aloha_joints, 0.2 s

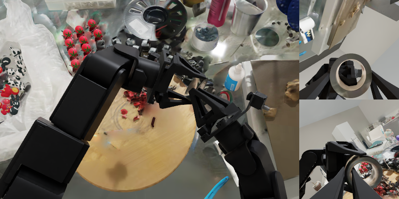R joints -6 -1 6 -93 -50 29 21, 458 -30 238, 71 66 24, 65 -49 -59, 12. L joints 42 -10 -30 78 114 55 -66, 477 -28 228, -11 -95 -30, 49 -31 81, 60. Camera 100 48 820, 50 3 -86, 5 -100 0
[0.726, -0.177, -0.521, 1.359, 1.992, 0.968, -1.159, 0.60, -0.103, -0.011, 0.111, -1.621, -0.875, 0.509, 0.371, 0.12]

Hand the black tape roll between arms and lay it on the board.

[0.725, -0.180, -0.518, 1.363, 1.988, 0.967, -1.155, 0.19, -0.104, -0.012, 0.112, -1.620, -0.873, 0.508, 0.373, 0.36]
